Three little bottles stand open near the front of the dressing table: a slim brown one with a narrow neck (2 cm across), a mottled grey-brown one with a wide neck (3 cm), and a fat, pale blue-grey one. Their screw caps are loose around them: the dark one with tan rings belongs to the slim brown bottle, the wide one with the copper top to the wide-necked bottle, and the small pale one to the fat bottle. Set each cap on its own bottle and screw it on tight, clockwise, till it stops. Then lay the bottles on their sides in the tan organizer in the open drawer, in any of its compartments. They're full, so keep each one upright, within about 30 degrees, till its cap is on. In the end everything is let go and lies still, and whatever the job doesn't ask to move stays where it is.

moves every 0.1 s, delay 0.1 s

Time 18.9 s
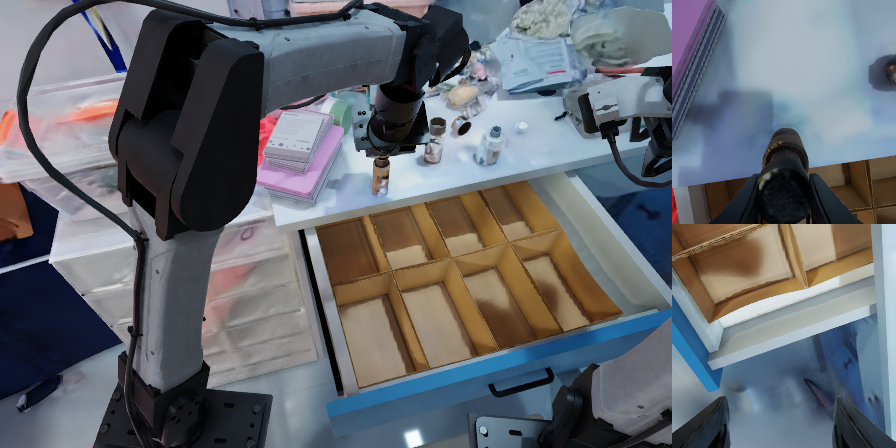C554 R592597342507599514506486599051 L513618370495592539600502509023

L501509501
L501508501
L501505501
L501503501
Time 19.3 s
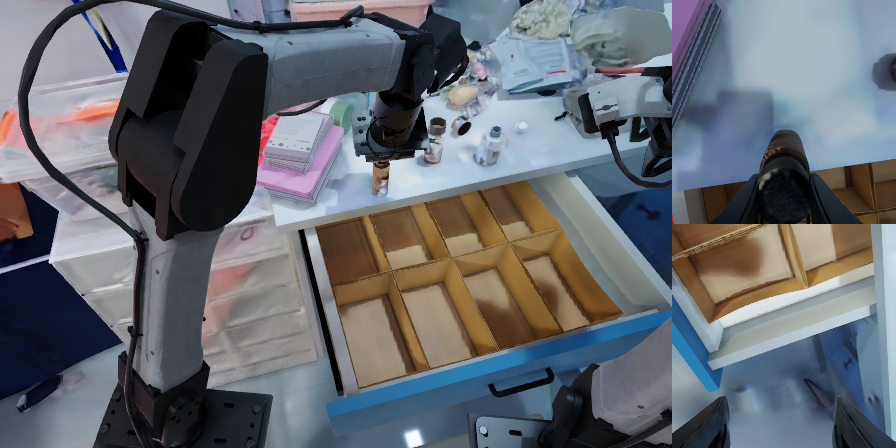C554 R592597342507599514506486599051 L513620370495592539600501509023

L501502501
hold
hold
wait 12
L500502500
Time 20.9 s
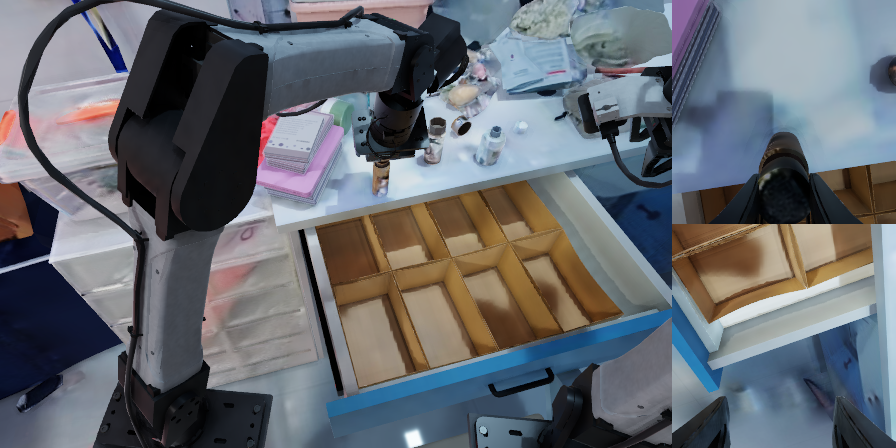C554 R592597342507599514506486599051 L513620370496592540600501509023

L500502499
L500503499
L500503499
L500503499
L500503499
L500503499
L500503499
L500503499500500500528
L500503499500500500528
L500503499500500500519
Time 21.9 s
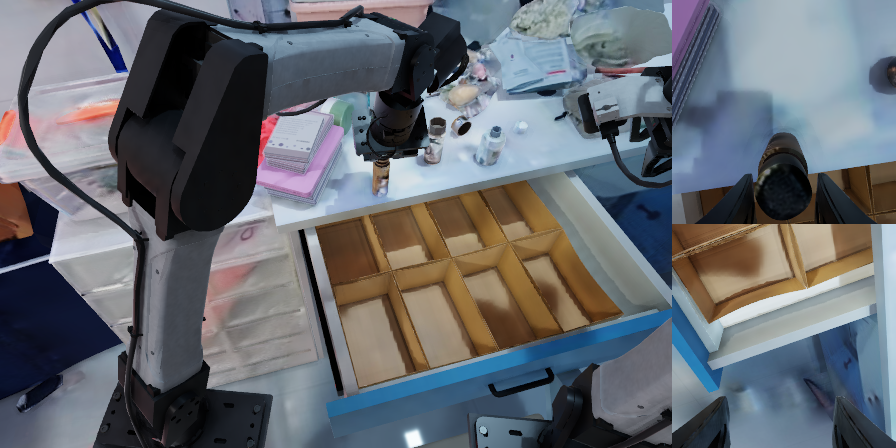C554 R592597342507599514506486599051 L513620370496592540600501509040

L500503499
L500503499
L500503499
L499504499507499502506
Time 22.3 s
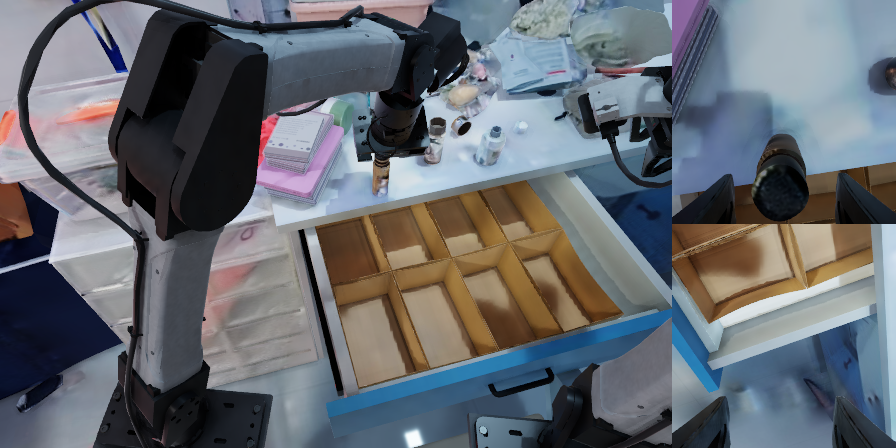C554 R592597342507599514506486599051 L513620370496591540600500509050

L499505499514498503506
L499503500521498504500
L505490504527498501500
L509478511533497498500
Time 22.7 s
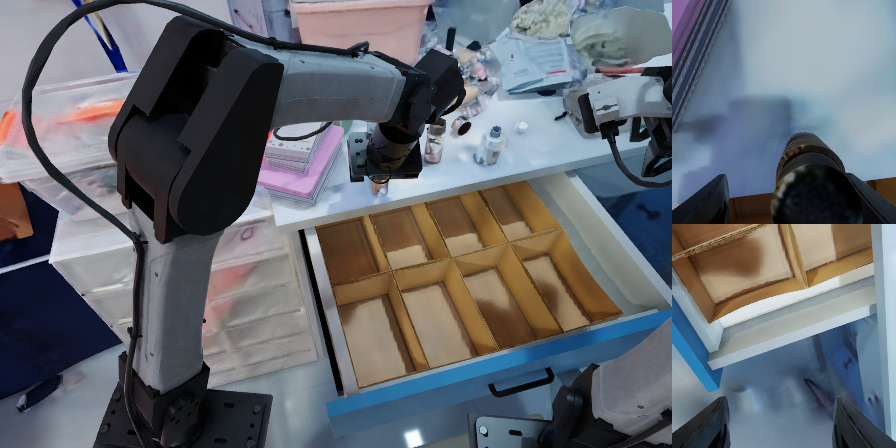C554 R592597342507599514506486599051 L510629368489588546599508509056

L509475515535496497500
L507477515535495497500
L506478514534495497500
L506477513534495498500
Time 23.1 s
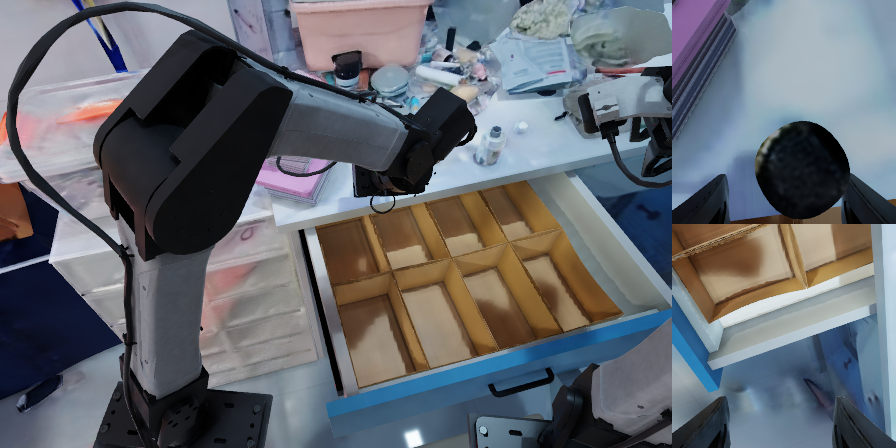C554 R592597342507599514506486599051 L511630368487573567599508511056

L507475512535495498500
L507475511535496498500
L506480510534496499500
L504485509532496500500
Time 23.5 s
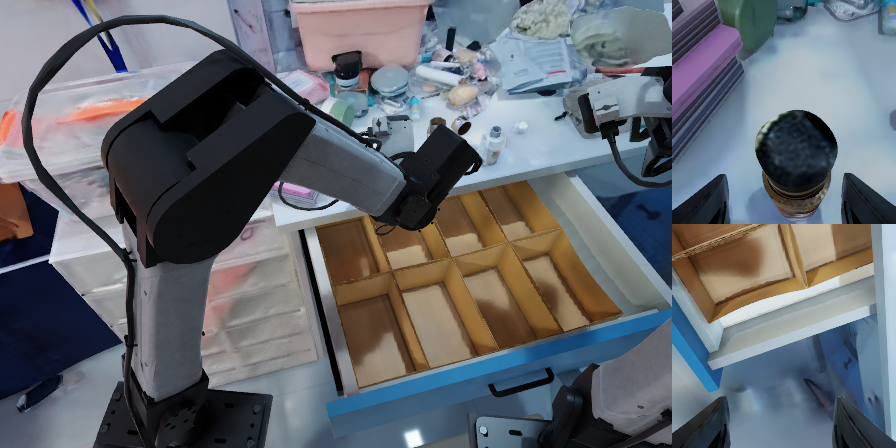C554 R592597342507599514506486599051 L512628369485551585599505515056

L504488507532496500500
L504487505532496500500
L505484504532496499500
L506484503526497497500
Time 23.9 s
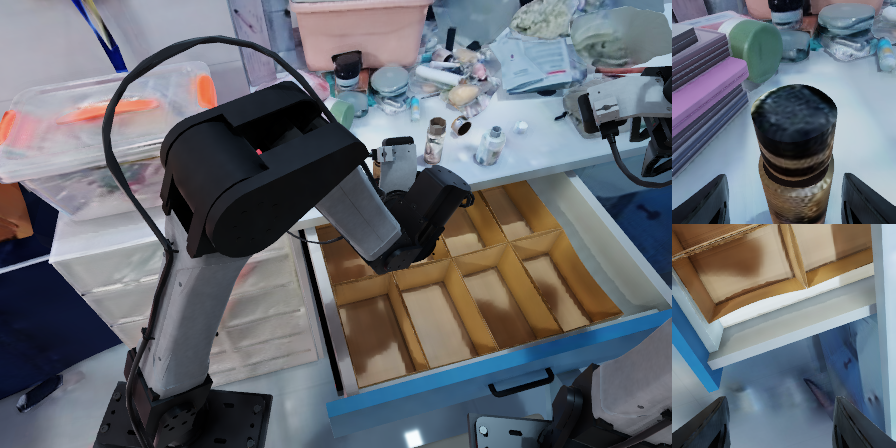C554 R592597342507599514506486599051 L511631371482526595598506517056

L504484501519497496500
L504484500514498495500
L504488499511499495500
L504496498508500497500
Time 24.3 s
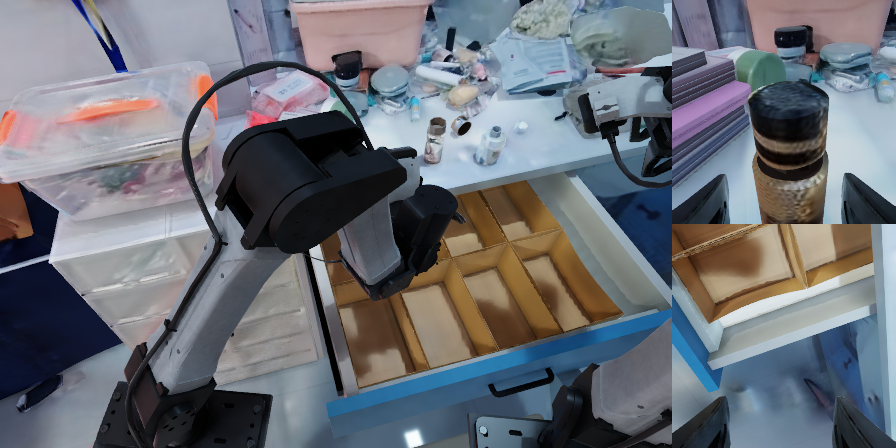C554 R592597342507599514506486599051 L512631372479510597598503521056

L505500498506500497500
L506499499505500497500
L507496499505501497500
L507495499504501497500
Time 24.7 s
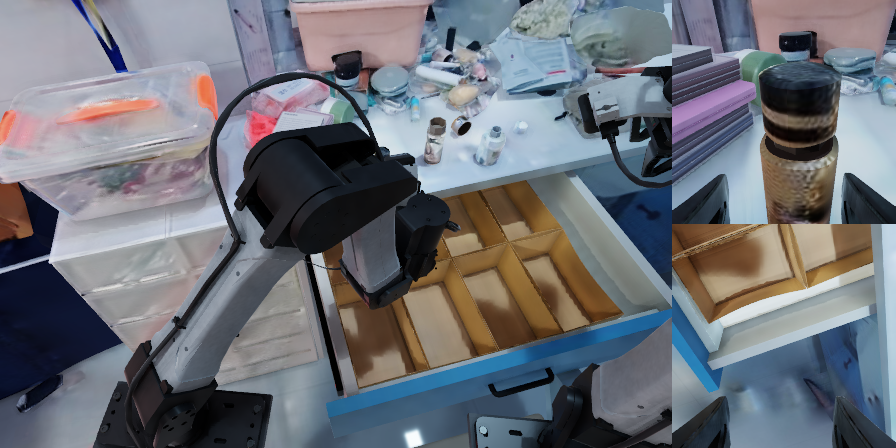C554 R592597342507599514506486599051 L511632372478506597598502522056

L507495499503501498500
L507495499502502498500
L507496499502502498500
L507497498
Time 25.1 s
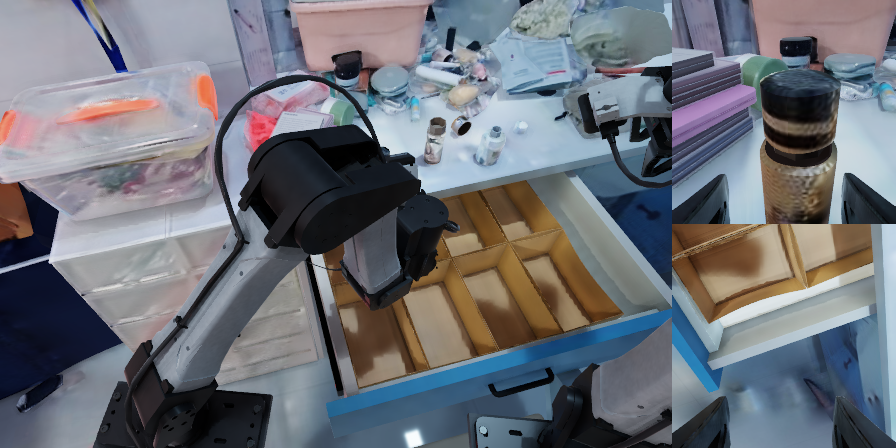C554 R592597342507599514506486599051 L511632372478504597597501522056

L507498498
L507498498
L507499498
L507499498
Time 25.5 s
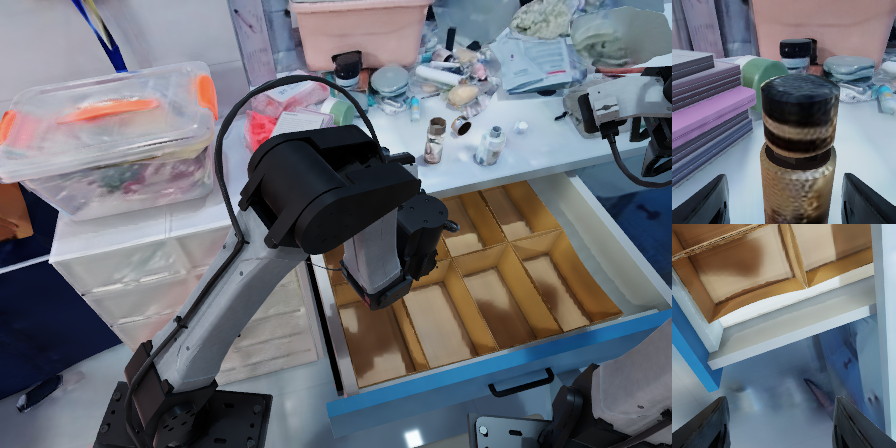C554 R592597342507599514506486599051 L511631372478504597597500522056

L506499499
L506499498
L506499498
L506499499
L506499498
L506499498
L506499498
L506499498
L506499499
L506500499
L505500500
L504499500
L504499500
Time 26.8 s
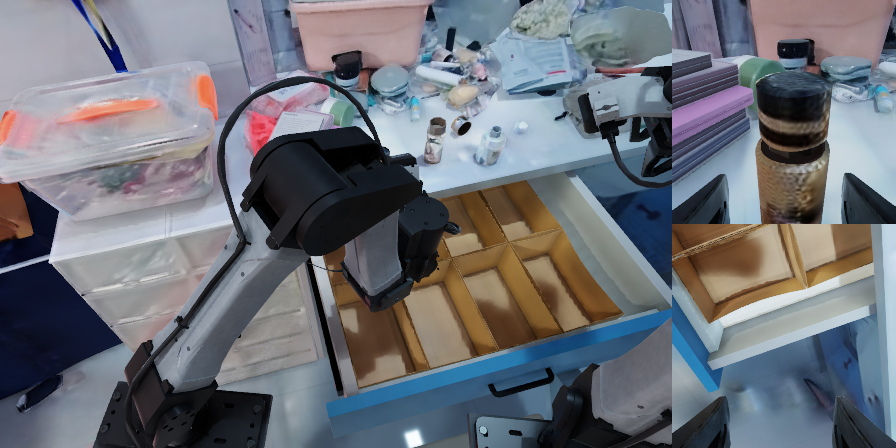C554 R592597342507599514506486599051 L512631372478504598598500522056

L504499500
L504499500
L504499500500501499461
L504499500500501499461
L503499500500501500479
L502499501500501500491
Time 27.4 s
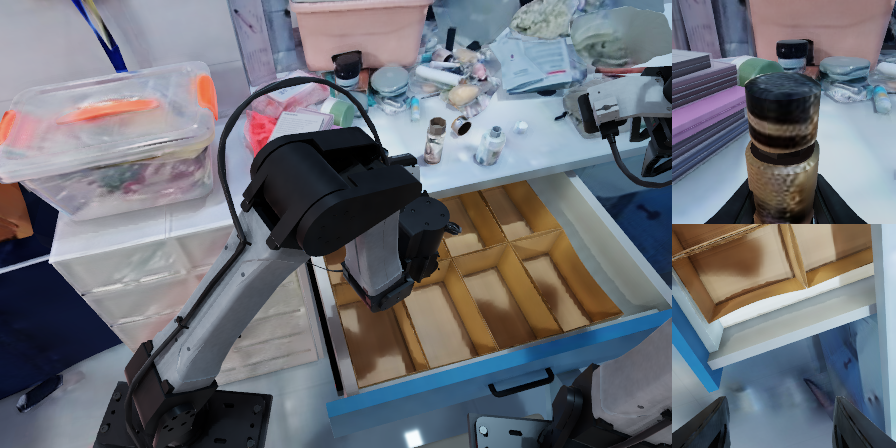C554 R592597342507599514506486599051 L512631372479503598598500521026

L503499501500501500491
L503499501500501500491
L507485499500502500490
L511471498500504500490
L514463497500504500490
L526462493501509498490
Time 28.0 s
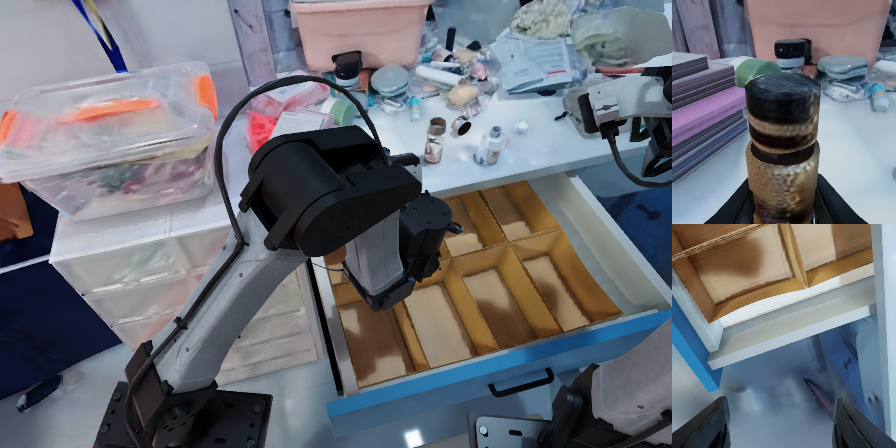C554 R592597342507599514506486599051 L513630371479504598598501521026

L536471489501512498490
L541482487500514500490
R487504505499495501500 L545488487500516500490
R473507510498491501500 L547489488501516499490
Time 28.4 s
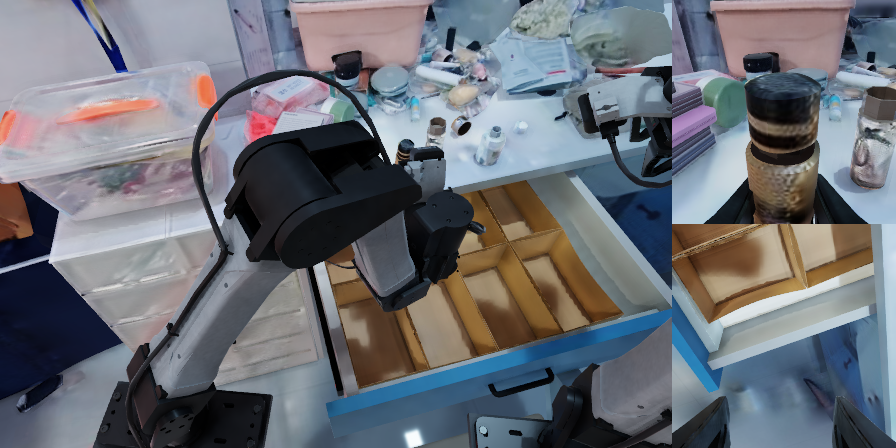C554 R592597342507599514506486599051 L523624367490504599599501510026

R465510513497488501500 L545491490501516498490
R460514515496486501495 L546498489501516499490
R462518515494487501495 L546507488500516500490
R464519515494488501500 L544513488500516501490
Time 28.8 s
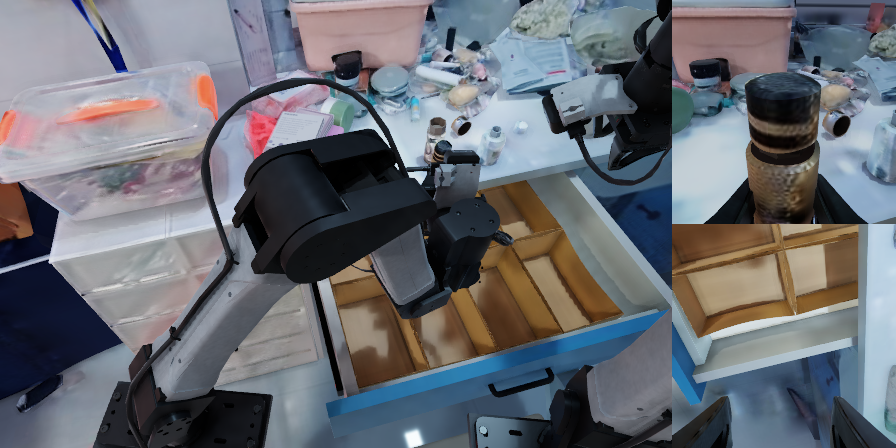C554 R581598346505599514492487599048 L536622363505503600600499495026

R464519516494488501500 L543515487500516500490
R465515516496489500500 L542514488500515500490
R467513516497489500500 L540512489501514499490
R476511511497493500500 L530506492501511498490
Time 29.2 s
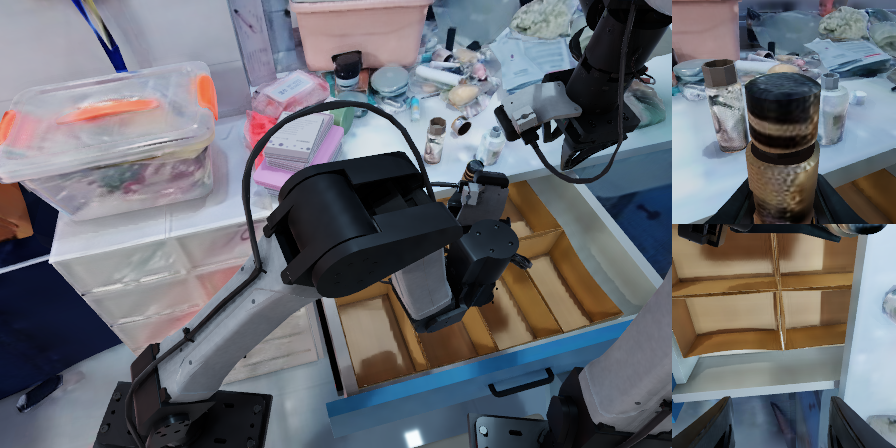C554 R569603351502600509478492597047 L549629359520504598598501480026

R481511510497494500500 L518500496501507498490
R483510509497495500500 L509494499501504497490
R482510509497495500500 L506492501501502496490
R484510507497495500500 L505492501501502496490
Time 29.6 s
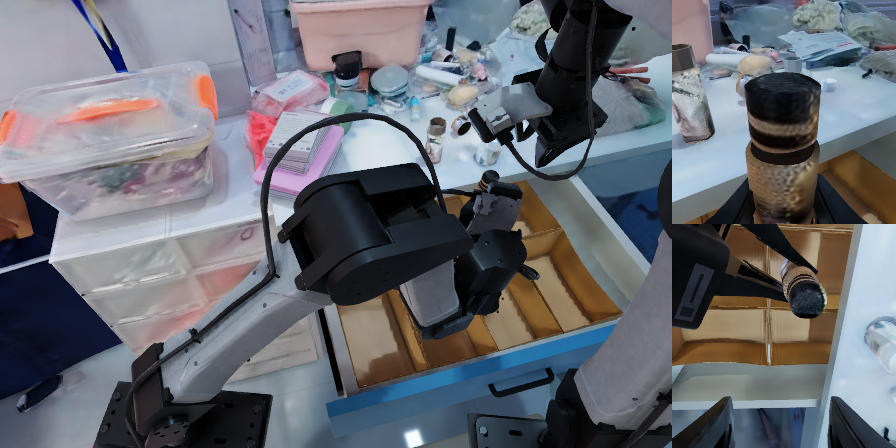C554 R562604354501600508470493595047 L553632358526505596597502474026

R487510505497496500500 L505492501501501496490
R489509504497497500500 L505492501501501497490
R489509504497497500500 L504492501501501497490
R489509504497497500500 L504492501501501497490
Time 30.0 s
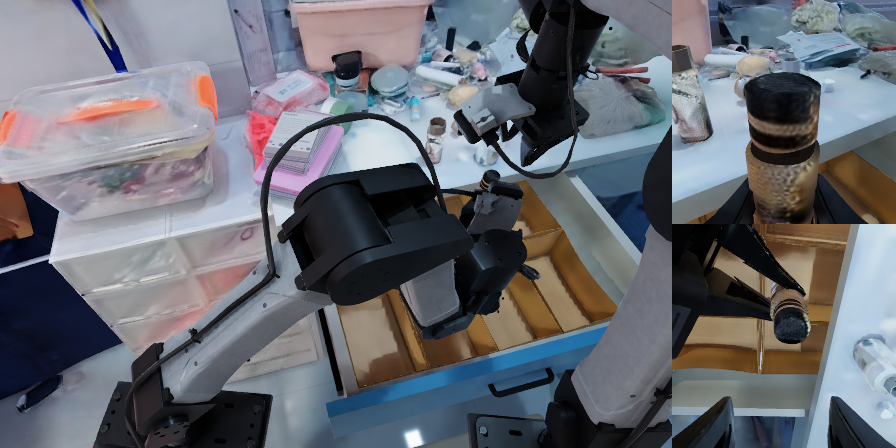C554 R558605356501600507466494594047 L554632358526505596596502474026

R490509503497497500500 L504493501501501497490
R491509503497497500500 L504493501501501497490
R494508502497498500500 L504493501501501497490
R496507501497498500500 L504493501501501497490
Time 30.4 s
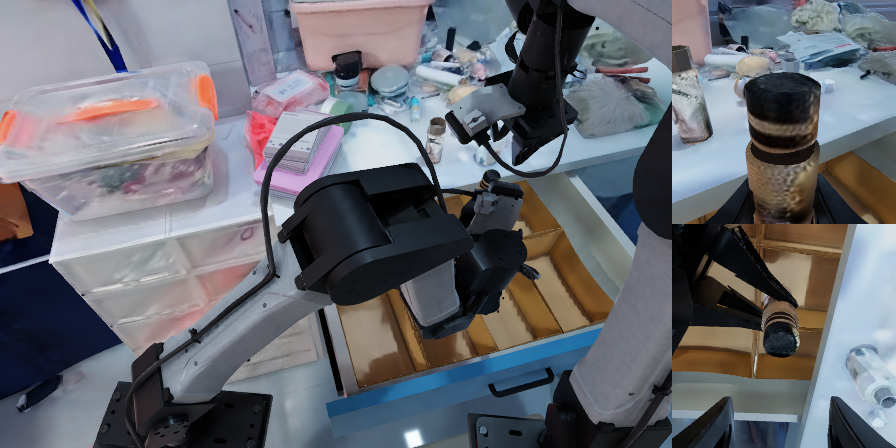C554 R556606357501600507464494593047 L554632358526505596596502474026

R497507500 L504492501501501497490
R497507500 L503493501501501497490
R497507499 L502494501
R497507499 L502495501
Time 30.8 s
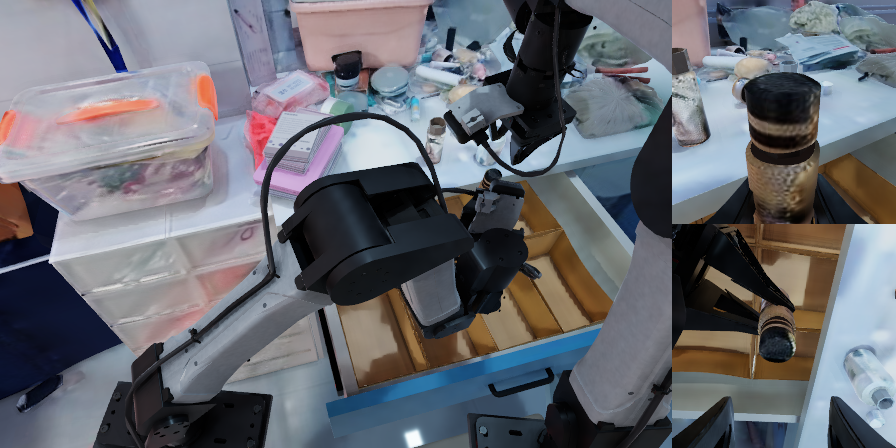C554 R556606357501600507464494593047 L554631358527505596596501473026

R497507499 L502495501
R497507499 L501495501
R497507499 L501496501
R497506499 L501496500
R498504499 L501496500
L501496501
L501496501
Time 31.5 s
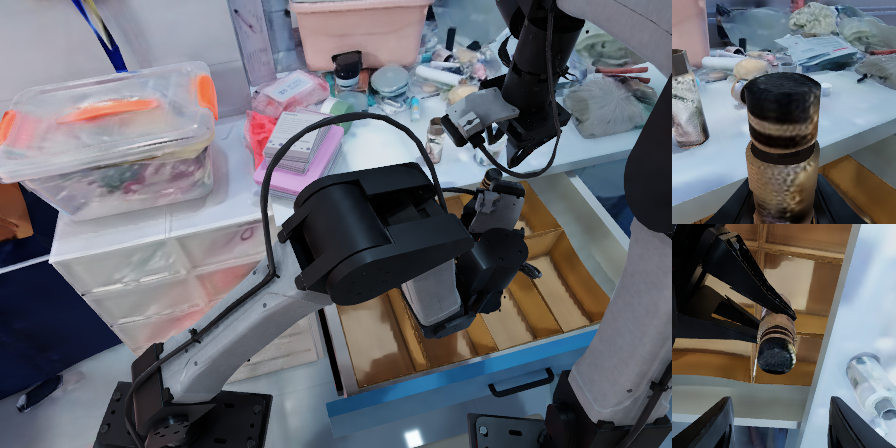C554 R555608357501600505463496593047 L554631358527504596596501473026

L501496501
L501496501
L501496500
L501496500
L501497500
L501497501
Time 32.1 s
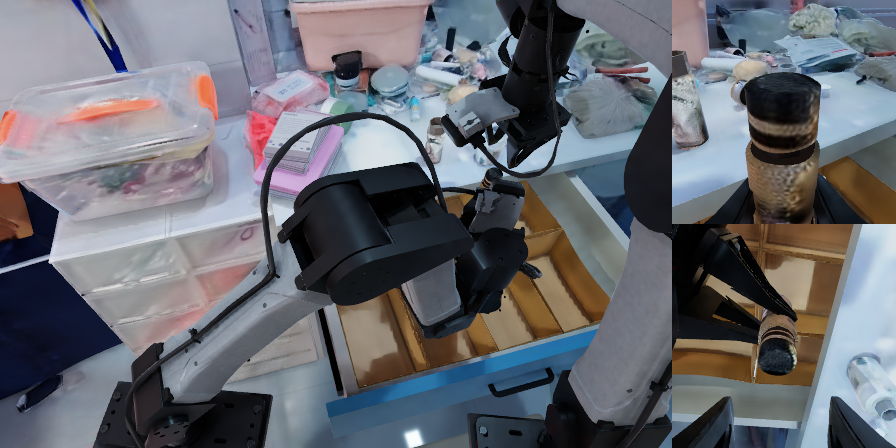C554 R555608357501600504463496593047 L554631358527504596596500473026

L501497501
L500498500
L500498500
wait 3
R499508500
R499515499
R499521499
R499522499499500500500
R499518502
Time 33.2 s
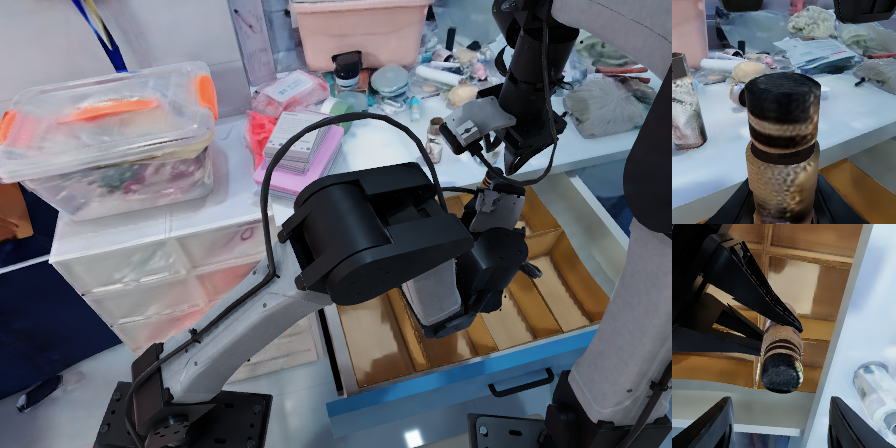C554 R555612356501600503463498593047 L555630358527504596596500473026

R499512503
R500512501
R500513500
R500515500
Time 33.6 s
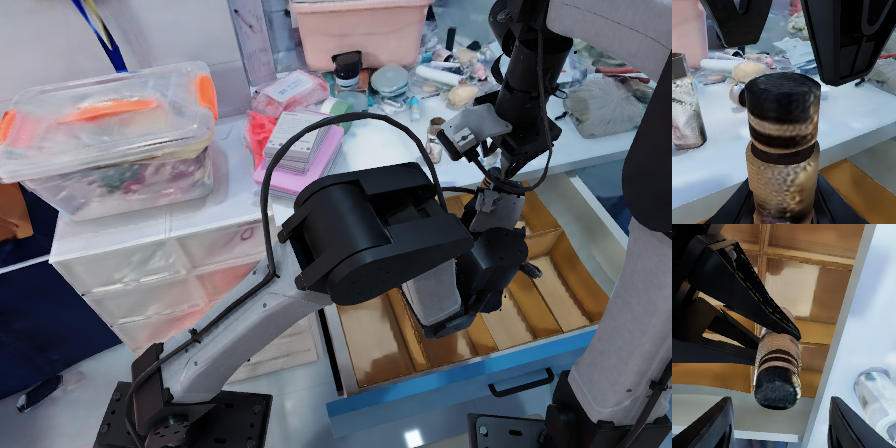C554 R555614357501600503462497593047 L555630358527503596596500473026

R500515500
R500514500
R500511500
R500509500
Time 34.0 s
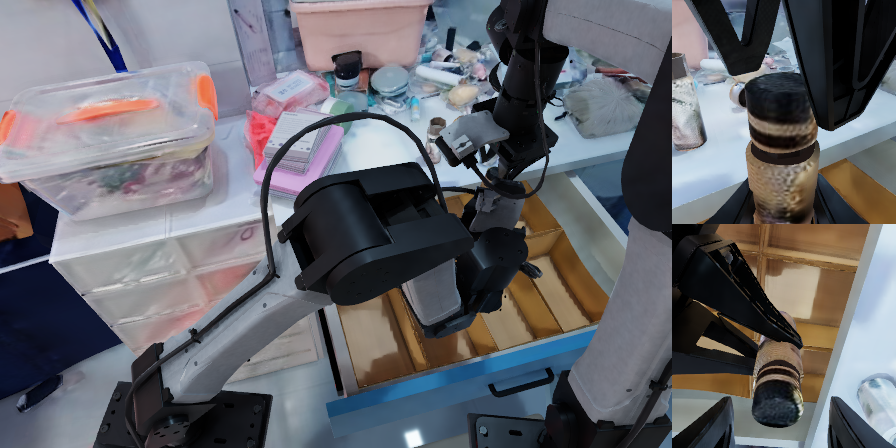C554 R555617357501600503462497593047 L555630358527503596596500473026

R500507500
R500507499
R500507498
R500507498
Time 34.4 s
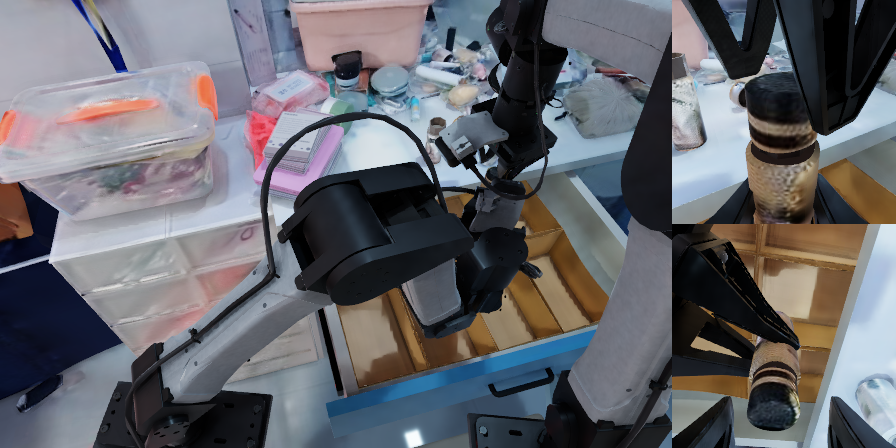C554 R554617357501600504462497593047 L555630358527504596596500473026

R500507497
R500506497
R500506497
R500506498
R500506498
R500506498
R500506498
R500506498
R500505498
R500503499
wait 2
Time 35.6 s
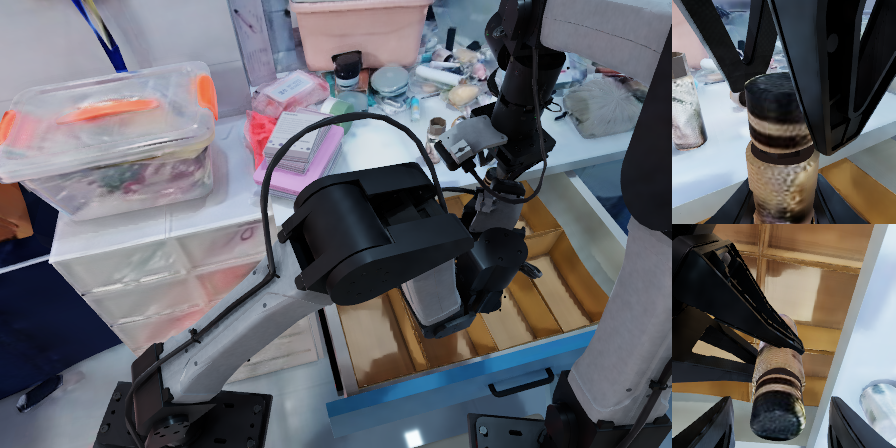C554 R554619357501600503462497593047 L555630358527504596596500473026

hold
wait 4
R500500500500500500466
R500500500500500500466
R500500500500500500482
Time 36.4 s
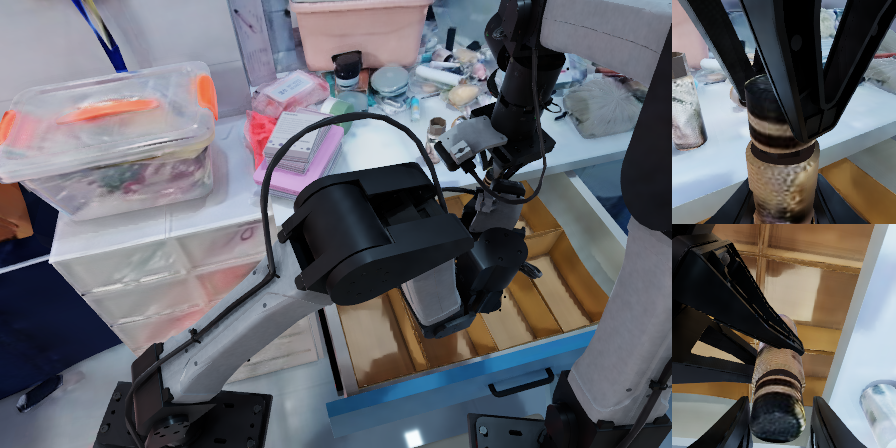C554 R554619357501600503462497593027 L555630358527504596596500473026

R500500500500500500489
R500500500500500500489
R500500500500500500489
R501502501500501500490 L501496500501500498490
R501503503500502500490 L500493500501500497490
R501505504500503500490 L500490500502500495490
R502506505500503500490 L500489500502500495490
R502504505500510500490 L501488500502500495490
